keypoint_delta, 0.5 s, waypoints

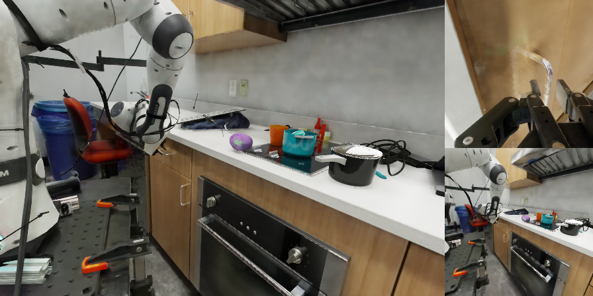R -286 322 1050, 28 65 71, -54 72 -45, 26. Camera 229, 1 27 96, 100 -6 0

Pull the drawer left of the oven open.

R506516517493508496498500498
